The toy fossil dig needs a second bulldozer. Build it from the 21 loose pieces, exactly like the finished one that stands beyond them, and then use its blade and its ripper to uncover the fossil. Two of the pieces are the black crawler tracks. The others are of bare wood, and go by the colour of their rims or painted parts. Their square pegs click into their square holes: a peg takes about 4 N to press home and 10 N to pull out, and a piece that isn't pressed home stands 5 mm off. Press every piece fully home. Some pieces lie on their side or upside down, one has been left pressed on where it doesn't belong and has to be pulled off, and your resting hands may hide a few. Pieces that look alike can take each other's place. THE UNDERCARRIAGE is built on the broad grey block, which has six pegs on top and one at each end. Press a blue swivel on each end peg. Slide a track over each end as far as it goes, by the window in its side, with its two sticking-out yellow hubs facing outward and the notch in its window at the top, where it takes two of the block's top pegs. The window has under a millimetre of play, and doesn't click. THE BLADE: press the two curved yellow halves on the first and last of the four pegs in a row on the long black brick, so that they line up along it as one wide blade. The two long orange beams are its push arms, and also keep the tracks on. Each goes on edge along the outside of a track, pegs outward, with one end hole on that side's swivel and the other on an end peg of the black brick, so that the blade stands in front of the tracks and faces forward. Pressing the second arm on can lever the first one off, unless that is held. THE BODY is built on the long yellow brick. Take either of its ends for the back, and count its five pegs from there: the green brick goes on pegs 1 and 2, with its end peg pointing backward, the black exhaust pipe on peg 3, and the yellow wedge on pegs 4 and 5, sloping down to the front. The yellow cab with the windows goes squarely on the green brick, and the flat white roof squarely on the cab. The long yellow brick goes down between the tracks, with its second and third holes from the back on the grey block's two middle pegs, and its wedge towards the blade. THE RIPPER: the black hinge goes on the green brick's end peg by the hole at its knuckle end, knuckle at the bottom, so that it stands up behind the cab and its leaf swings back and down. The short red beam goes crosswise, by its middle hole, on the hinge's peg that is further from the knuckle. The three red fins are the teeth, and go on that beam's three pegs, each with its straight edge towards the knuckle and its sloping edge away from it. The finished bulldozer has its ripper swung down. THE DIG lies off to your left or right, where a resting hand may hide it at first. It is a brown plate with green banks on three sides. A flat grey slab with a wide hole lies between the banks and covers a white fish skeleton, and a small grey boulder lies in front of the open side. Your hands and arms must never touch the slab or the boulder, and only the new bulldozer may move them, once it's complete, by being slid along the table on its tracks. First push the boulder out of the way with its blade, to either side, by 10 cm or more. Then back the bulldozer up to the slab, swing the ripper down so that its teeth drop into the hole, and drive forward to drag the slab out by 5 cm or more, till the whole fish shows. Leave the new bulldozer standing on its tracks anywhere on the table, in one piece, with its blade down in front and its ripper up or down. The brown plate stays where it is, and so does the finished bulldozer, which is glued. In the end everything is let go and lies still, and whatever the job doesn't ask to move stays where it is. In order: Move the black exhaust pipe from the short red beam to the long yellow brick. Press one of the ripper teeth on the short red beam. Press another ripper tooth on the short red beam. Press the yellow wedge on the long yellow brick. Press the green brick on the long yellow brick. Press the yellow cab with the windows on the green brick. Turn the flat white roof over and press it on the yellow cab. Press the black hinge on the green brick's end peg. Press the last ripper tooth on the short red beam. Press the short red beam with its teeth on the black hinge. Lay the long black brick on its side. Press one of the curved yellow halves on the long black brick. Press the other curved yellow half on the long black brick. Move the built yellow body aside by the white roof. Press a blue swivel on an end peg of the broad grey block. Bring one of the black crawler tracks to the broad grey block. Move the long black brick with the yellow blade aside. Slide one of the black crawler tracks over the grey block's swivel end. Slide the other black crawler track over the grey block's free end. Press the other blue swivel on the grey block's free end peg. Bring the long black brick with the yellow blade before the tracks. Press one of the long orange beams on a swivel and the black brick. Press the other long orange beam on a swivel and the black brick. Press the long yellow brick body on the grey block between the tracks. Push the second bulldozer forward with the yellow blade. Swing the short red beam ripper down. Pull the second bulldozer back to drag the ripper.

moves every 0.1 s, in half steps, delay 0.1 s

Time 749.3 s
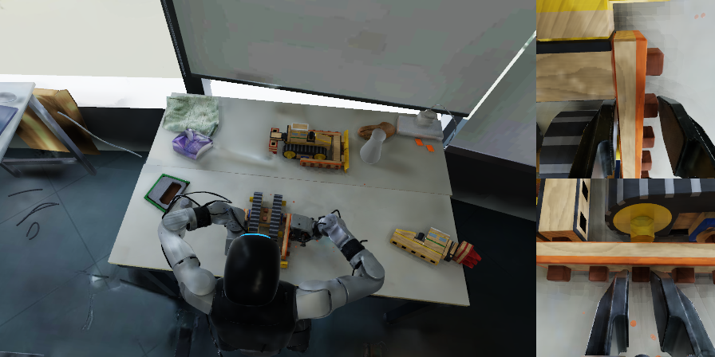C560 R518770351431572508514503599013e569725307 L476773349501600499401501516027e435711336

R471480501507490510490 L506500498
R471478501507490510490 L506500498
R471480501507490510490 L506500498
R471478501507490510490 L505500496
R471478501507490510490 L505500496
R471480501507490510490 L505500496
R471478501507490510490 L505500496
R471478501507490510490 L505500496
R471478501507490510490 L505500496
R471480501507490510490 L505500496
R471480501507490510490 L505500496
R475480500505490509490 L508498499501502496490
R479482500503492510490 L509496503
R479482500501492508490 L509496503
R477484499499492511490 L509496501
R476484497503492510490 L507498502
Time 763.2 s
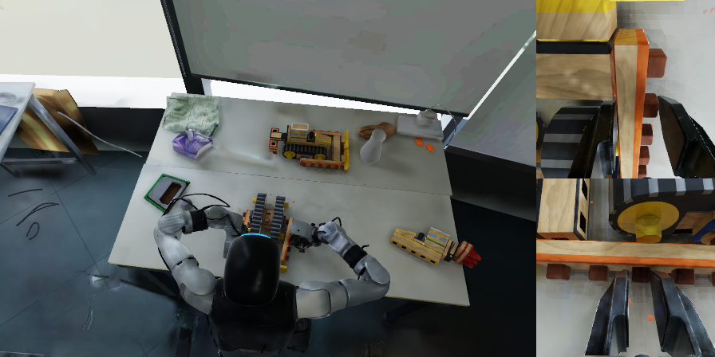C560 R519770348434574515521499598013e572722303 L477773349507600507402505520028e432711335

R469480502504490511490 L515496495498502494490
R472482503502492512490 L515496495498502494490
R469482502502492512490 L515496495498504494490
R469482502502492514490 L515496493498504494490
R469478502506492513490 L517496493498504492490
R470476503508492512490 L517496493498504492490
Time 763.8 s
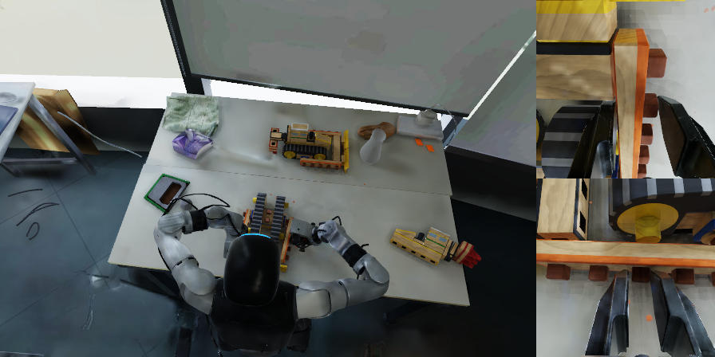C560 R519771348434574513521501598013e571723304 L477773349507600507402505520028e432711335

R469476502513490513490 L517496493498504492490
R469474502513490513490 L517496493498504492490
R466476500511490513490 L517498493498504492490
R466478500508490512490 L517498493498504494490
R466478500508490512490 L517498493498504494490
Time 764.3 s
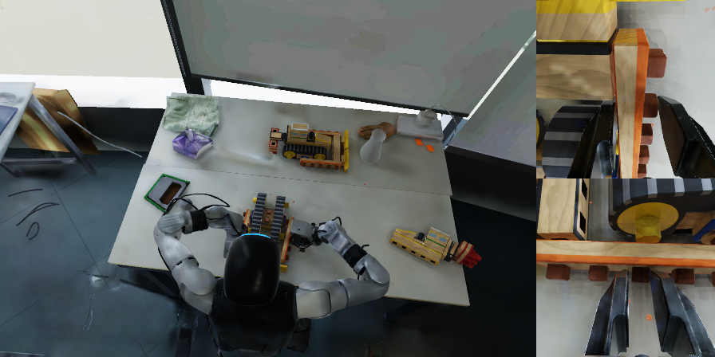C560 R519770348434574514521500598013e572722303 L477773349507599507402506520028e432711335

R468478500508490512490 L515498493498504494490
R468478500508490512490 L515498493498504494490
R466478500508490512490 L515498493498504494490
R466478500508490512490 L515498493498504494490
R468478500508490512490 L515498493498504494490
R468478500508490512490 L515498493498504494490
R466478500508490512490 L515496493498504494490
R466478500508490512490 L515498493498504494490
R468478500508490512490 L515498493498504494490
R468478500508490512490 L515496493498504494490
R468478500508490512490 L515498493498504494490
R466478500508490512490 L515498493498504494490
R473478502507492510490 L515496493498504494490
R478478505509494508490 L515496495498504494490
R479476507511494509490 L515496495498504494490
R480476509513494508490 L514496498498504494490
R479476513513494508490 L512496498498504494490
R479478513513494508490 L512496498498504494490
R480480515509494510490 L512496498
R480480517507494508490 L513496500
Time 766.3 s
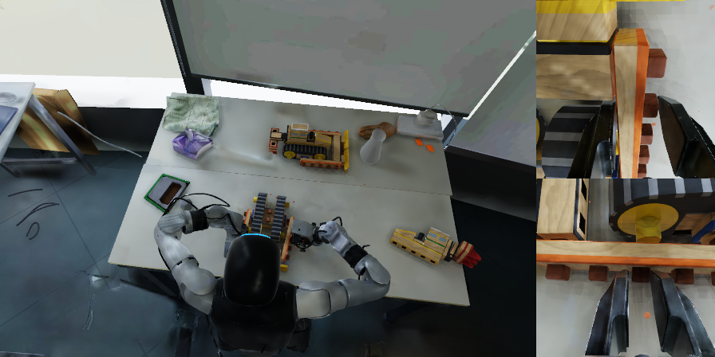C560 R519770348434574515521499598013e572722303 L477773349508599507402507520028e432711335

R480482517507494508490 L513496500
R480482515507494508490 L514496498499502496490
R483482514511494507490 L510498497
R482480516514494506490 L512498498
R482478514514494506490 L511498496
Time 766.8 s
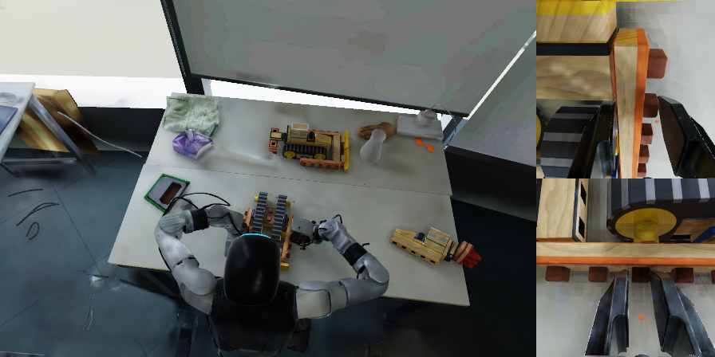C560 R519770350434574514521500598013e571723304 L478773350510599507402508520028e433711335

R479478513515494508490 L511498496
R476478510511492509490 L511496494
R473480509509492510490 L511496494
R473480509509492510490 L510496493496502495490
R475480508509494510490 L508498493497504497490
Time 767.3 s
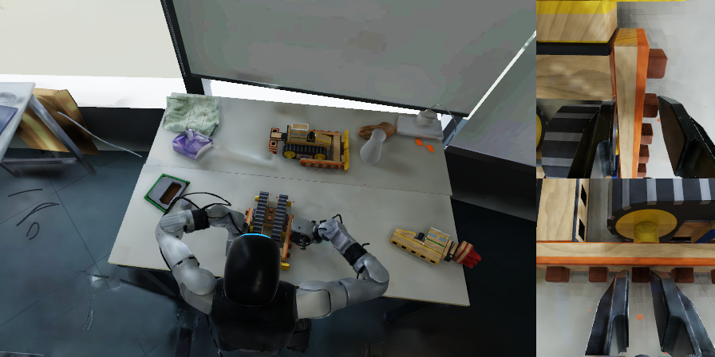C560 R519770350434574514520499598013e571723304 L479773350509599507402508520028e433711335

R478480509509494510490 L508498493
R478480509509494510490 L508498493
R478480509509494508490 L508498493
R478480509509494508490 L508498493
R478480509509494508490 L510498493
R478480509509494510490 L508498493
R478480509509494510490 L508498493
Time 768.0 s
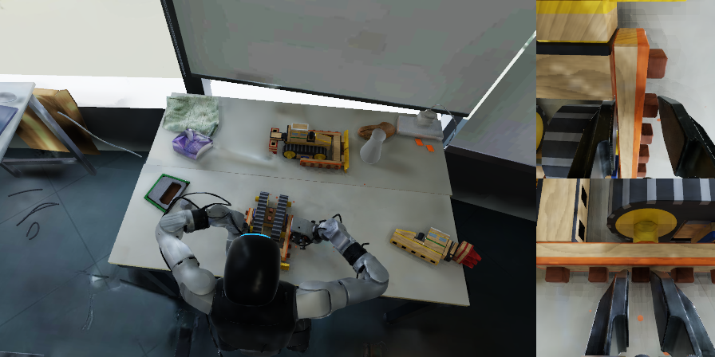C560 R519770350434573514520499598013e571723304 L479773350509599507402508520028e433711335

R478480509509494510490 L508498493
R478480509509494510490 L508498493
R478480509509494510490 L508498493
R478480509509494510490 L508498493
R485484507508496506490 L505498496499502498490
R494486506505498503490 L501498502
R483482506506496506490 L511496496499502496490
R472476505507492510490 L518494492498506492490
R459472505509490516490 L527492487497508490490
R450466501511488520490 L536490480495510485490
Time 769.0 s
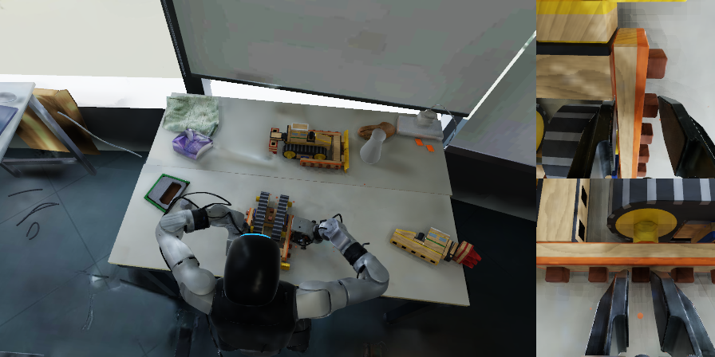C560 R519769350434574513520500598013e571722304 L479773350510599507403509520028e433711335

R443460499511486522490 L546486475492512482490
R434454498512484524490 L555484470491514478490
R437456499512484525490 L555484470491514480490
R439456501515484527490 L554486472491512478490
R453466505513486521490 L539490479493508483490
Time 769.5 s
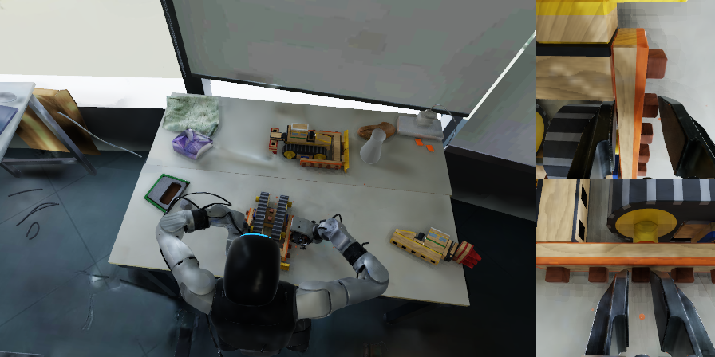C560 R519769350434574513520501598013e571722304 L479772350510599507403508521028e433712335

R465472507513488515490 L525494488496504489490
R469474508512488511490 L522496491497504490490
R475478508511490509490 L513498494498502494490
R482484508511494507490 L508500498499502496490
R486486509510496505490 L502500499499500498490
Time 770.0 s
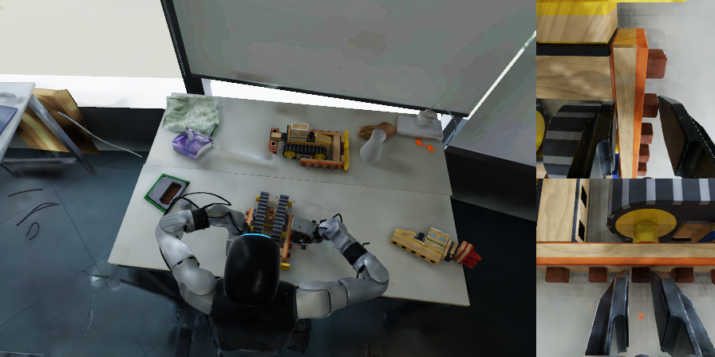C560 R519769350434574513520501598013e571722304 L479772350510599507403509521028e433711335

R488488508509496503490 L497502503501500502490
R492490509509498501490 L491502505501498504490
R492490509507498502490 L491502505
R497492509506498500490 L485504507502496506490
R501496510506500498490 L482504510502496508490
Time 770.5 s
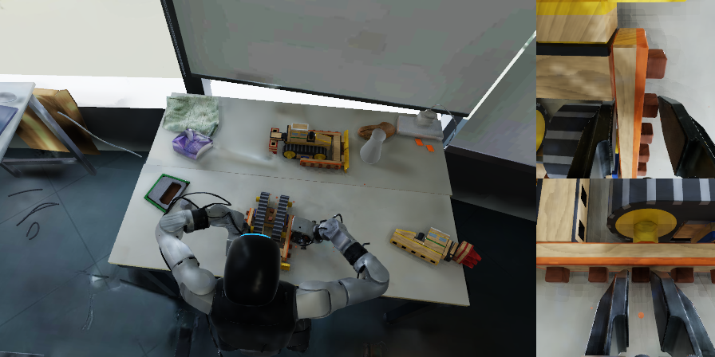C560 R519769350434574513520500598013e571722304 L480772350511599507403509521028e433711335

R501494510506500500490 L482504510502496508490
R501494510506500500490 L482504510502496508490
R501494510506500500490 L482504510502496508490
R501494510506500500490 L482504508502496508490
R501494508506500500490 L483504507502496508490
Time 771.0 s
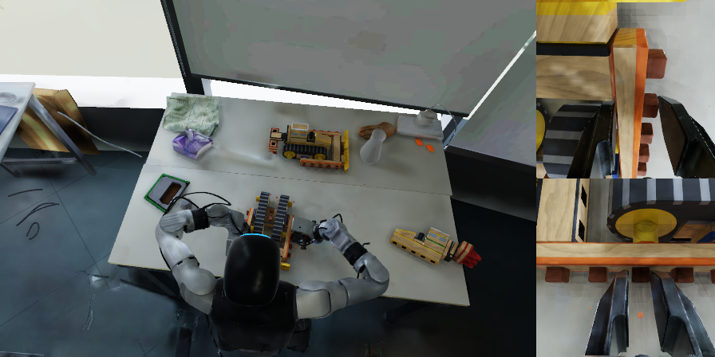C560 R519769350434574514520500598013e571722304 L480772350511599507403509521028e433711335

R499494509 L483504507502496508490
R501494508 L483504506502496508490
R501494508 L483504506502498508490
R501494508 L483504506502498508490
R501494508 L483504506502498508490
R501494508 L483504506502496508490
R501494508 L483504506501496508490
R500494506 L484504503500498506490
R500496506 L484504503500498506490
R499496504 L484504503500496506490
R499496504 L484504503500496506490
R499496504 L484504503500496506490
R499496504 L484504503500496506490
R499496504 L484504503500496506490
R501496504 L484504503500498506490
R501498504 L485504500500498506490
L488504502
L489504499
L490504501
L490504501
L489504499
L489504499
L489506499
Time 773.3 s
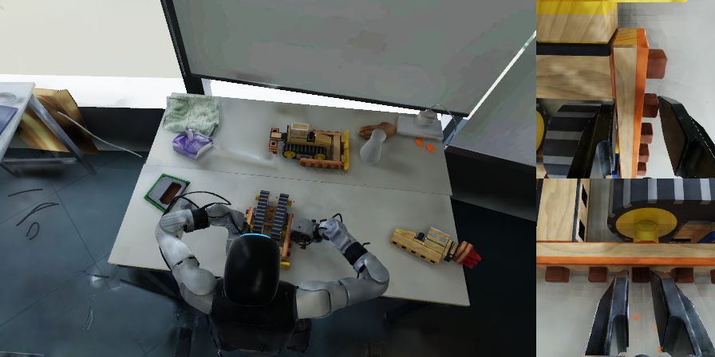C560 R519769351434573515519497598013e571722304 L479772351510599508402509520028e433711335

L489506499
L489506499
L489506499
R497492503503498501490 L496502501501500502490
R492486507506498504490 L501500502500500500490
R494490506505498503490 L501502502
R494496506505498503490 L500506500
R495500504 L502508499
R494502502 L499510498
R494502500503498503514 L499510498500502500514
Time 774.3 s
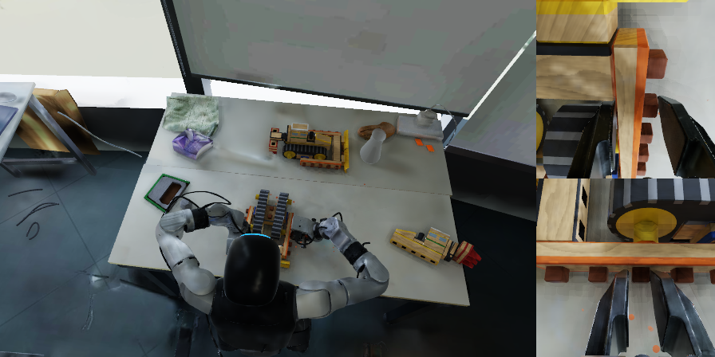C560 R519769352434573516519496598013e571722305 L479772352510599509402508520028e433711335

R494500500501498504510 L497508497500502500513
R493500498501500502507 L499506496500502500511
R493504490 L499506496
R492506488 L499506496
R494506487494498502500 L499506496
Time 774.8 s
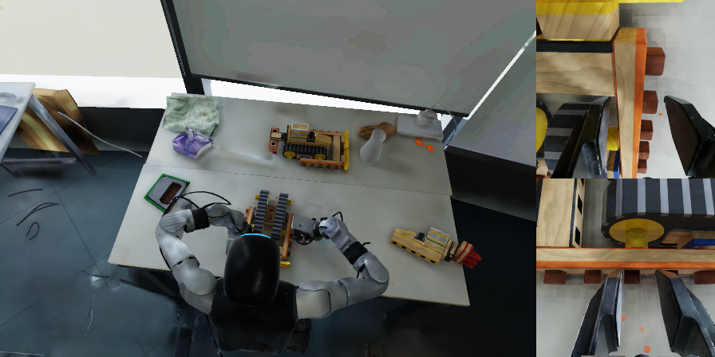C560 R519768353434572519520492598023e571722304 L479773352511599509402509520040e433711335

R492506488494496502500 L499506496
R492506488494496502500 L499506496
R504498486494498502500 L499488496
R514494485494498502500 L499472496
R516492484495498504500 L501466496
R512492484494498506500 L502470493
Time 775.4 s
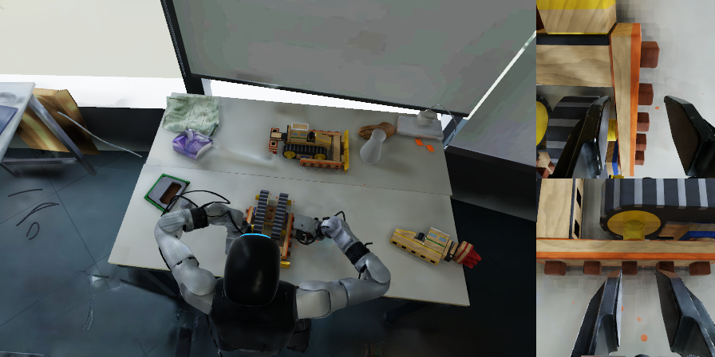C560 R522767353435573520520491598023e572721304 L479770352510599510402508520040e433710335

R512492484493498504500 L498476494
R512492484495498504500 L499478496
R508494485495498504500 L499482496
R508496485493498504500 L499482496
R506496487493498504500 L497482497
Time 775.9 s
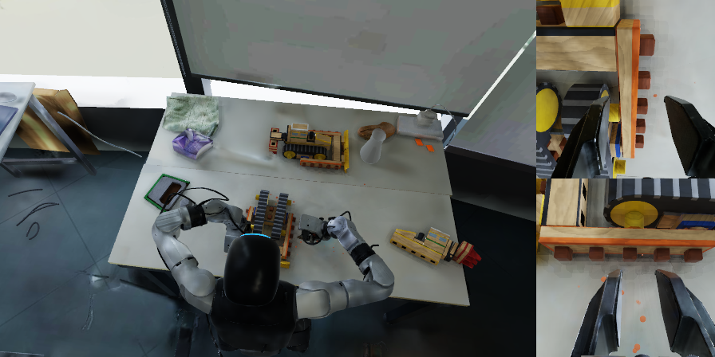C560 R526764352434573520519491598023e573718301 L479765352511599510402508520040e432707335

R508496487493500504500 L499482496
R506498486495500504500 L499488496
R500502487495500504500 L501494497
R496504487493498504500
R492504488493498504500
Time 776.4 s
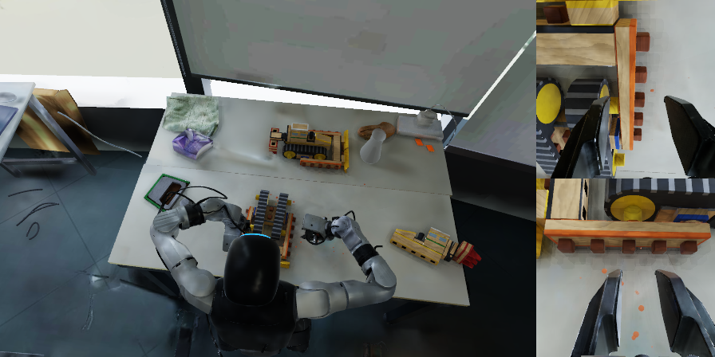C560 R528763352434572520519491598023e574717300 L478762352511599509403508521040e431705334

R493504490493498504500
R493504490495498504500
R493504490495500504500
R494506489495500504500
R494506487492498502500
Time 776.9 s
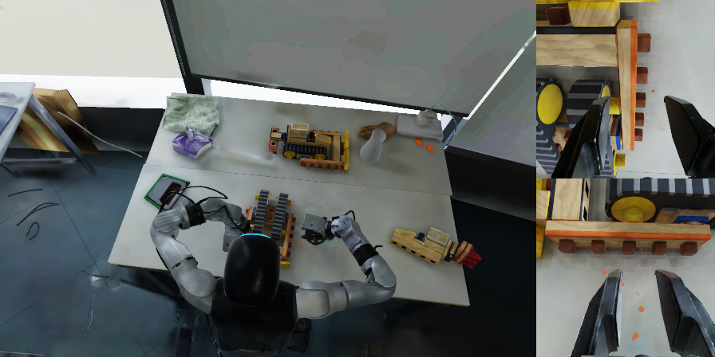C560 R528763352434572519519491598023e573717300 L478762351511599509403509521040e431705334

R494506487492498502500
R494506487492498502500
R494508487492500502500
R494508487493500504500
R494506487493500504500
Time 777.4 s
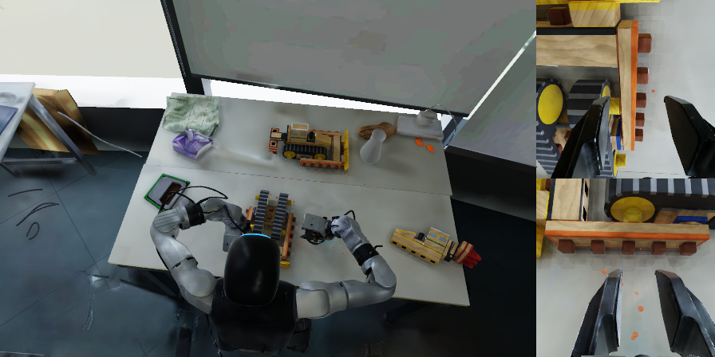C560 R528763352434572519519491598023e574717300 L478762351511599509403509521040e431705334

R494506487493498504500
R503496497495514504487 L491474505
R513488506496530506487 L485450511
R523480512494542506492 L480444515
R525478513494544508500 L478452516
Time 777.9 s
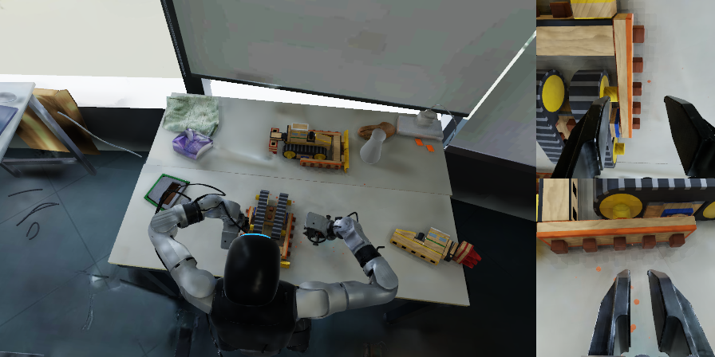C560 R530761354436572527530491595010e574714298 L477757353511599510403508522040e431703333

R533478512494544508500 L484474509
R539480511496544508500 L491488505
R546480512496544508500
R550480511497544509500
R556480511497546509500
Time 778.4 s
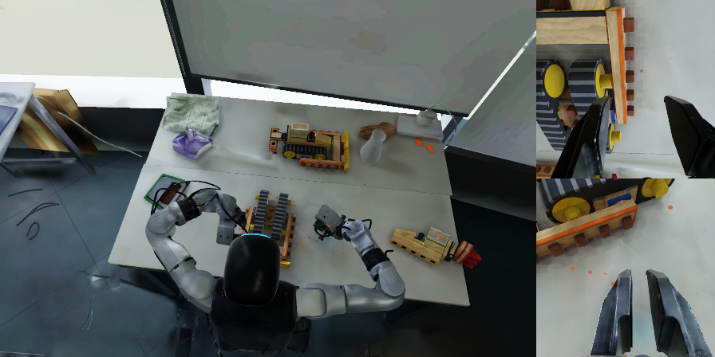C560 R541756358448571548560491579009e575707293 L475752354511599509403509522040e430700332

R561480514497546509500
R568478514499546509500
R571482513499546509500
R577484511499548509500
R578484513499548509500
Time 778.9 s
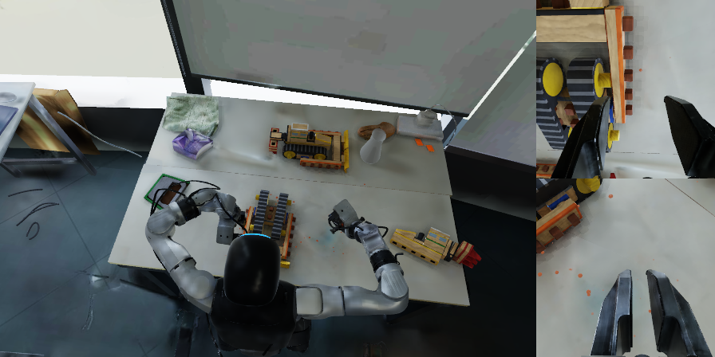C560 R554751361463570562581492558009e574699290 L475752354511599509403509521040e430700332

R583488509499548509500
R585494504496548508500
R590500500496550508500
R590502498496550508500
R591506496496550508500
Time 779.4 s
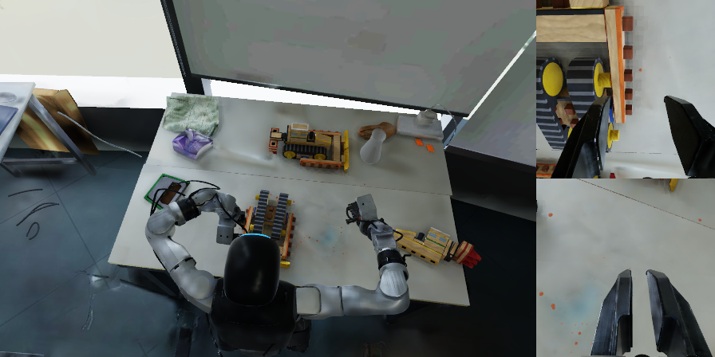C560 R573746365486566573597494524009e572695289 L475752354511599509403509521040e430700332

R591506494496550506500
R588508493496550508500
R584508494496548508500
R582512493496548508500
R579514489496548506500
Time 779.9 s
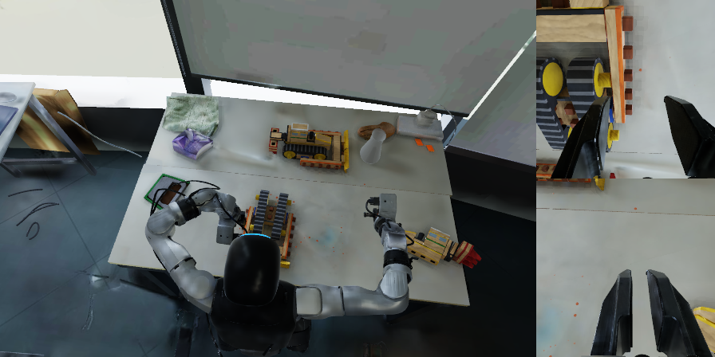C560 R591745366510566575599497489009e573698290 L475752354511599509403509521040e430700332

R573518485496548506500
R568522484496548506500
R562526482496548508500
R557528482497548505500
R550532480497548505500
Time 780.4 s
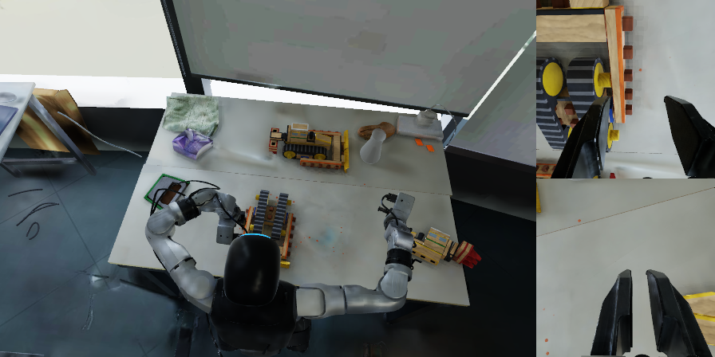C560 R606747365534566567589499455009e575705293 L475752354511599509403509521040e430700332

R543534482498546507500e502550512
R527524487499530504500e501542508
R520522483499528503500
R522518483497528499500
R511528488499528504500
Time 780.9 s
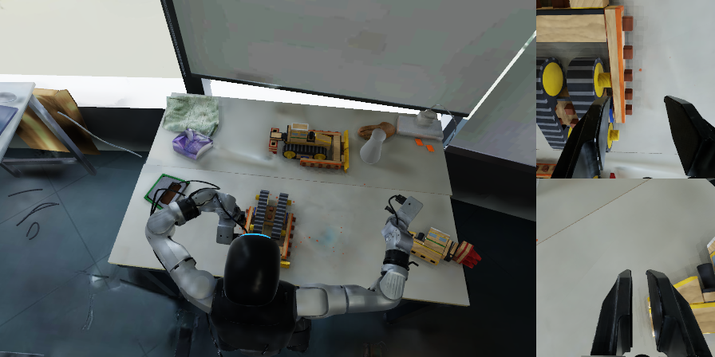C560 R614752363550567555573501432009e575713295 L475752354511599509403509521040e430700332

R505526490499522504500
R505522488499520503500e495538504
R501522489499518503500e493544504
R500522487496516501500
R505514488497516499500
